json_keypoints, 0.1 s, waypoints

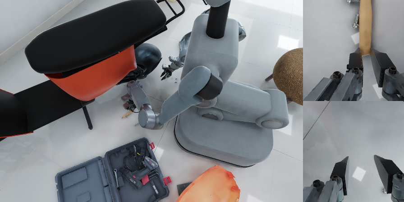R 244 -273 100, 52 19 -83, 35 -94 0, 37. L 412 61 13, 9 12 -99, 81 -59 1, 14. Camera 94 626 1244, 13 -49 -86, -96 -27 1
{"right": {"points": [181.8, -296.7, 199.4, 234.3, -246.7, 99.6, 254.3, -300.0, 99.7]}, "left": {"points": [401.4, 46.9, 132.1, 426.1, 50.7, 13.6, 398.7, 70.8, 13.3]}}

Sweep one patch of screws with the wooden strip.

{"right": {"points": [185.5, -286.9, 204.4, 232.3, -238.5, 101.2, 252.9, -290.6, 101.3]}, "left": {"points": [393.3, 53.2, 132.2, 410.0, 63.5, 13.4, 392.2, 72.5, 13.4]}}
